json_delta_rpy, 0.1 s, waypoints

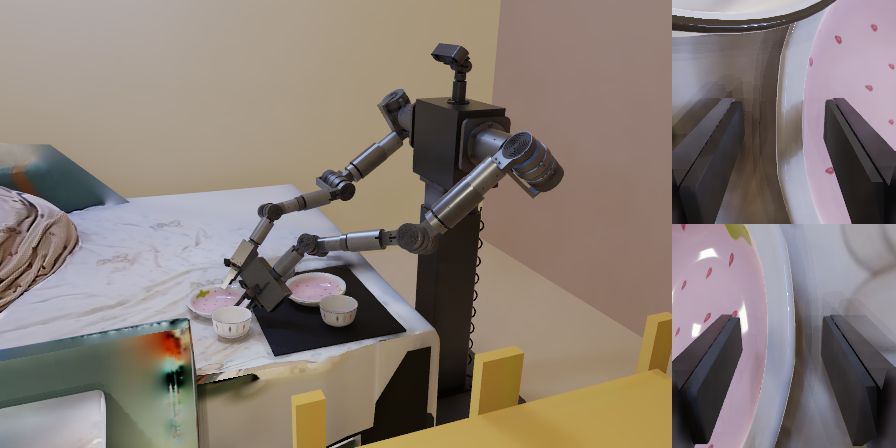R 765 -128 33, 65 29 -70, -26 -79 -56, 31. L 749 44 31, 65 -23 -73, 43 -69 59, 30. Camera 1038 1674 905, -32 -88 -34, -94 35 0

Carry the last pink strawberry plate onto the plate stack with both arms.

{"right": {"position": {"x": 1.1, "y": 0.8, "z": -1.8}, "rotation": {"roll": 0.2, "pitch": 0.0, "yaw": 0.0}, "grip": 0.39}, "left": {"position": {"x": 0.8, "y": -1.9, "z": -2.2}, "rotation": {"roll": -0.1, "pitch": 0.0, "yaw": 0.0}}}
